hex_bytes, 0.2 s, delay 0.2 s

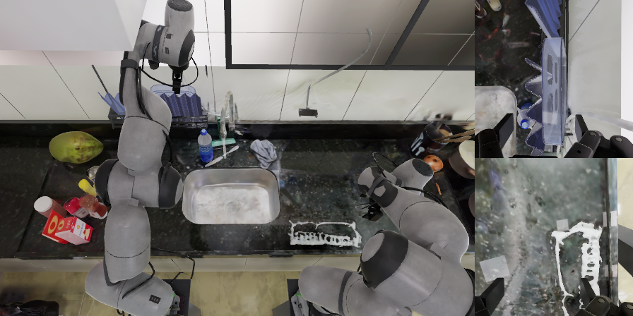R 527 1097 433, -12 99 2, -14 0 -99, 88. L -219 793 809, -20 97 13, -1 -14 99, 75. Camera 1257, 1 86 52, 100 -1 0

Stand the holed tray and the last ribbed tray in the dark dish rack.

8008008008008008000008196CD7447677B67D9264
